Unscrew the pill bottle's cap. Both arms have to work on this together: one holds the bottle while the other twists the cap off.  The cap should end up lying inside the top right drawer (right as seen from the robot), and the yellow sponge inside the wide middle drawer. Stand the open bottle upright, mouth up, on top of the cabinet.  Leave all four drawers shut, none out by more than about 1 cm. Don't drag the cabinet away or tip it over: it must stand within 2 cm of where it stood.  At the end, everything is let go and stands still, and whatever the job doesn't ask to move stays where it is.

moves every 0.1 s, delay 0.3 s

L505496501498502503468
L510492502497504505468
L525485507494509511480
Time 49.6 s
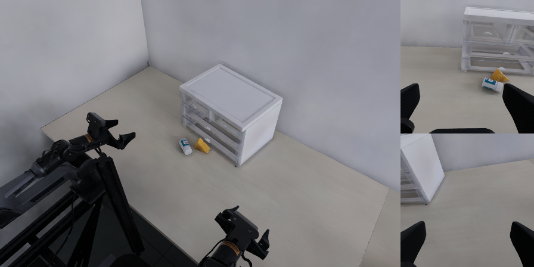C546 R546696352550538578578520440099 L436694440564531571575499434099

L539477512493513515500
L555480519492516517500
L564487524492517518500
L569503526493517518500
L571514525493516517500
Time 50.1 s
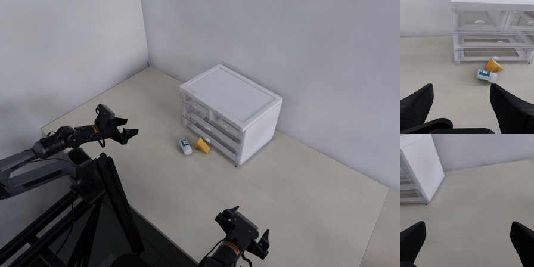C546 R546696352550538578578520440099 L443692441564547560567503426067

L570527521493515515500
L568535518494513514500
L563545513495513513500
L560549510496512512500
L553553507497511512500
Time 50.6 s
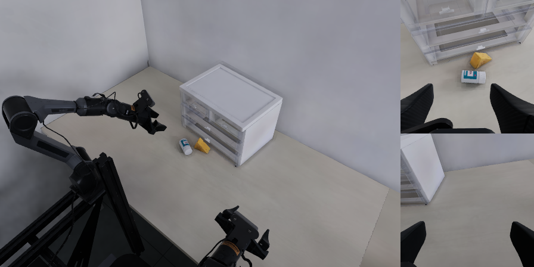C546 R546696352550538578578520440099 L469698450559572537546508411067

L549555504497510511500
L537545502498508508500
L527534501499507505500
L516516501500503502500
L510505501
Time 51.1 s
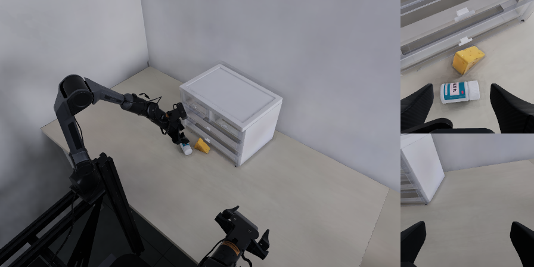C546 R546696352550538578578520440099 L489720452548585522529508405067

L506499502
L505498502
L504498502
L504498502
L504498502
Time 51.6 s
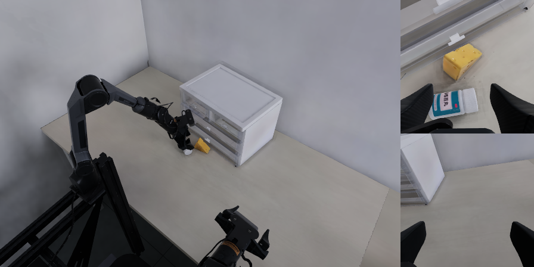C546 R546696352550538578578520440099 L493727452546587519524508403067

L502499501
hold
hold
hold
L505506502500500501500
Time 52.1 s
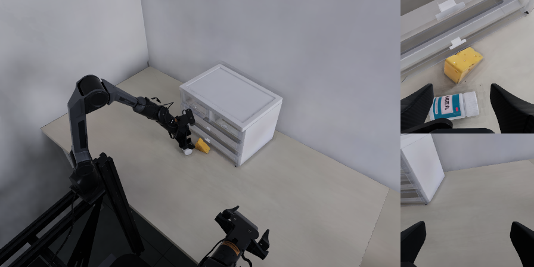C546 R546696352550538578578520440099 L494726453546586519524509403067

L510511504500500503500
L516519507500500504500
L519525508500499504500
L517526507
L514524506
L510517505
